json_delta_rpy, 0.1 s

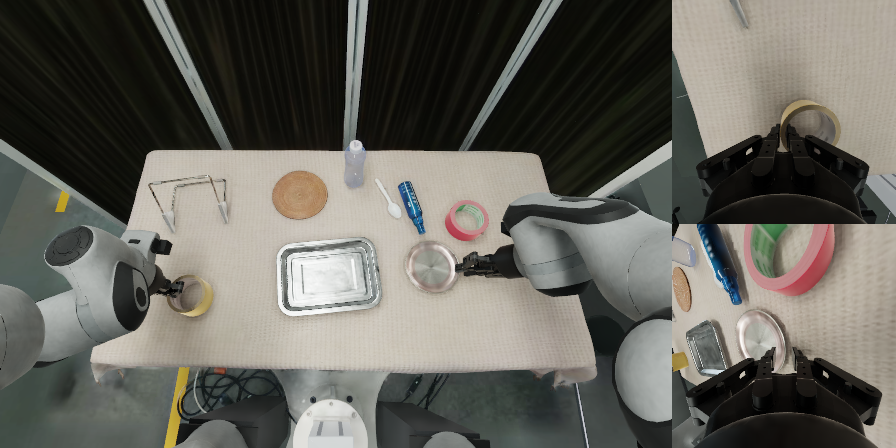R 430 -317 32, 7 50 -87, -11 -86 -50, 26. L 335 403 56, 0 0 -100, -5 -100 0, 10. Camera 187 3 858, 39 2 -92, 5 -100 0

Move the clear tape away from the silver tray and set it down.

{"right": {"position": {"x": -0.5, "y": 0.4, "z": 0.1}}, "left": {"grip": 0.00}}
